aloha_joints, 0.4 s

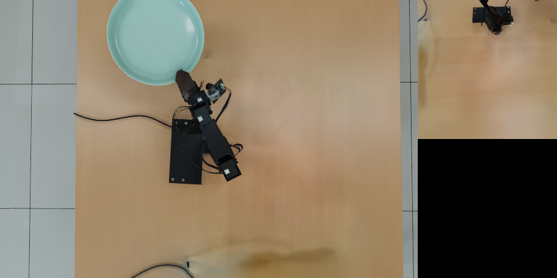R joints -29 -28 32 17 -267, 132 68 101, 75 39 -54, -46 -28 -84, 5. Camera 0 0 706, 2 3 -100, 0 -100 -3
[-0.504, -0.490, 0.563, 0.298, -4.653, 0.06]

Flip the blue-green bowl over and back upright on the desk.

[-0.658, -0.452, 0.697, 0.411, -4.645, 0.00]
